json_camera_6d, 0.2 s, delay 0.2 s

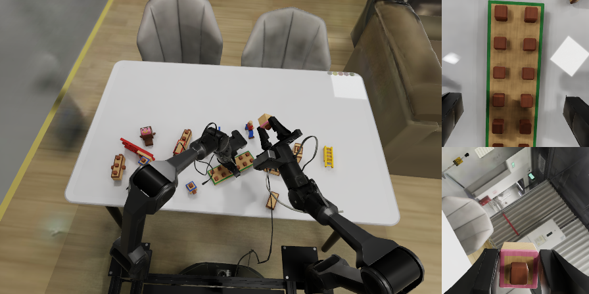R 134 -60 771, -39 -87 31, 58 -49 -65, 30. L 34 61 1008, 23 38 89, 48 75 -45, 87. Camera 960, 0 -51 -86
{"right": {"position": [0.134, -0.060, 0.771], "rotation": [-0.713, 0.077, -0.697, 0.581, -0.493, -0.648], "gripper": 0.030}, "left": {"position": [0.034, 0.061, 1.008], "rotation": [0.844, -0.537, 0.011, 0.484, 0.752, -0.447], "gripper": 0.087}}

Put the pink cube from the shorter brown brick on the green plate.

{"right": {"position": [0.134, -0.060, 0.770], "rotation": [-0.712, 0.077, -0.698, 0.582, -0.492, -0.647], "gripper": 0.000}, "left": {"position": [0.041, 0.071, 1.033], "rotation": [0.839, -0.544, 0.014, 0.492, 0.748, -0.444], "gripper": 0.089}}
